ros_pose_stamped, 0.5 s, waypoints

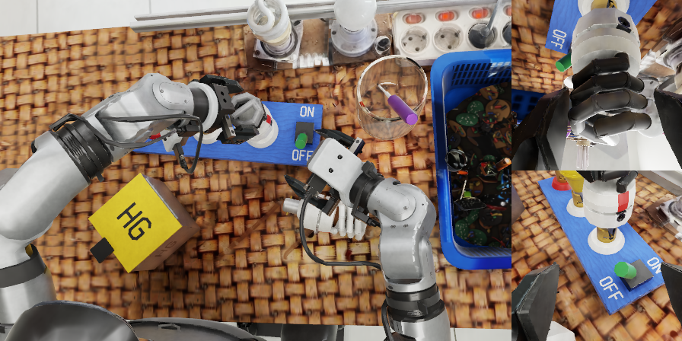R 279 -131 101, 47 76 -45, 85 -53 -1, 73. L 338 -46 135, 18 -44 -88, 93 37 0, 62. Camera 145 -202 853, 15 19 -97, 4 -98 -18
right_pose: {position: {x: 0.2785, y: -0.1307, z: 0.1011}, orientation: {x: -0.747, y: -0.410, z: -0.456, w: 0.257}}
right_gripper: {position: 0.0731}
left_pose: {position: {x: 0.3379, y: -0.0462, z: 0.1347}, orientation: {x: 0.544, y: 0.802, z: -0.139, w: 0.204}}
left_gripper: {position: 0.0619}

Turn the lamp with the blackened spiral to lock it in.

right_pose: {position: {x: 0.2783, y: -0.1304, z: 0.1015}, orientation: {x: -0.748, y: -0.409, z: -0.456, w: 0.256}}
right_gripper: {position: 0.0717}
left_pose: {position: {x: 0.3337, y: -0.0478, z: 0.1347}, orientation: {x: 0.397, y: 0.885, z: -0.107, w: 0.218}}
left_gripper: {position: 0.0413}
